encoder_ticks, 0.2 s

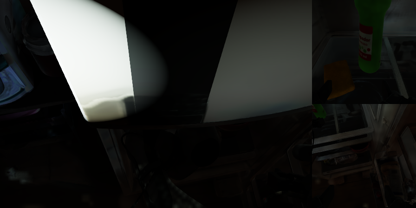R joints -6 -91 -11 -168 -7 106 -9, 243 -309 256, 48 0 -88, 0 -100 0, 89. L joints 63 -60 -106 -137 -35 179 -45, 560 -36 70, 82 21 -54, 24 -97 -1, 89. Camera 35 -14 1091, 39 2 -92, 6 -100 0
1981,1011,1928,132,1970,3250,1951,89,2768,1363,843,485,1650,4082,1538,89

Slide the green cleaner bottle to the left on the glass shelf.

1981,1011,1928,132,1970,3250,1951,89,2863,1363,797,537,1658,4153,1568,89
